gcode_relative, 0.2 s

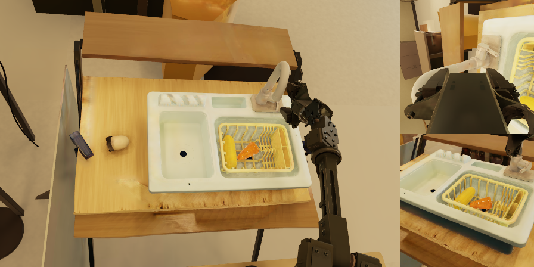R 401 -89 179, 79 0 -62, -62 -1 -79, 52. Camera -8 249 770, 46 -19 -87, -6 -98 18

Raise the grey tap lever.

G91 G1 X4.6 Y0.0 Z-19.2 A-0.2 B-0.2 C-0.4 S55.7
